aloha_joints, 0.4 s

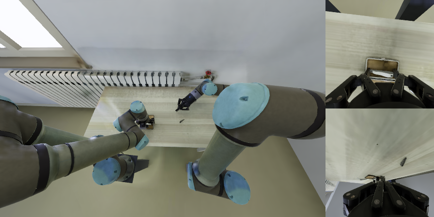R joints 84 -63 104 -89 -52 -146, 445 -50 77, -47 67 -57, -82 -57 0, 0. L joints 48 -89 147 -149 -90 -51, 324 193 11, 0 -1 -100, -17 99 -1, 76. Camera 79 9 770, 47 8 -88, 9 -99 -4
[0.845, -1.557, 2.563, -2.593, -1.579, -0.889, 0.86, 1.464, -1.092, 1.823, -1.560, -0.902, -2.545, 0.00]

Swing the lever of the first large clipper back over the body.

[0.847, -1.559, 2.563, -2.591, -1.579, -0.877, 1.00, 1.464, -1.092, 1.823, -1.560, -0.902, -2.545, 0.00]
